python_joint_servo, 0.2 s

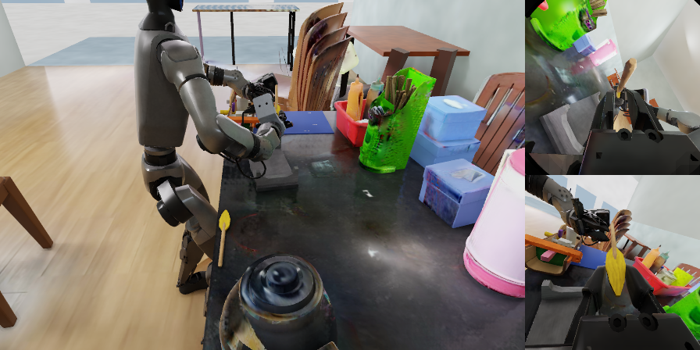R joints -18 -55 40 6 22 -42 14, 268 -73 154, 52 85 2, 78 -49 40, 25. L joints -40 40 -30 23 -87 39 -50, 292 18 175, 23 -97 9, -47 -3 88, 17. Camera -124 -886 519, 33 78 -54, 92 -39 0
right.servo_j([-0.309, -0.966, 0.706, 0.106, 0.390, -0.738, 0.252])
right.gripper.move(0.025)
left.servo_j([-0.693, 0.696, -0.528, 0.400, -1.513, 0.686, -0.880])
left.gripper.move(0.017)

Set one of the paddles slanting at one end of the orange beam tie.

right.servo_j([-0.308, -0.966, 0.706, 0.107, 0.390, -0.738, 0.251])
right.gripper.move(0.001)
left.servo_j([-0.673, 0.728, -0.519, 0.400, -1.510, 0.682, -0.911])
left.gripper.move(0.016)
